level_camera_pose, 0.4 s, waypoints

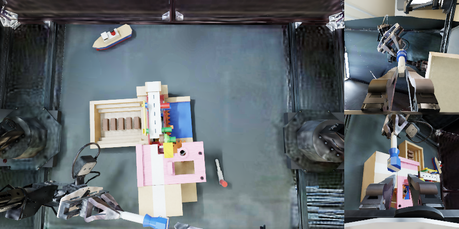R 24 435 -193, -62 64 46, -4 -60 80, 21. L -129 505 -176, 95 -30 -13, 29 95 -6, 11. Camera 699, 0 99 12, 100 0 0
R506609202438564546496440580021 L468626206595470487529595494011

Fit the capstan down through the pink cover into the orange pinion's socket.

R505610199434560545491434574021 L468628207595471488528596495000
